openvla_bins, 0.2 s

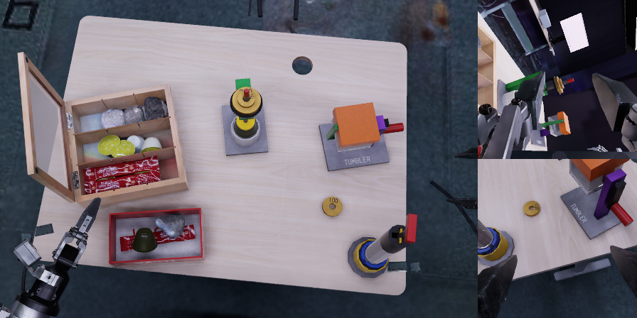R 402 36 1008, -64 4 76, 27 -92 28, 88. L -248 78 927, 43 -87 24, 33 -9 -94, 45. Camera 1165, 0 -29 -96

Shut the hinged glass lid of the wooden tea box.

128 128 128 128 128 128 255 104 127 123 127 137 112 130
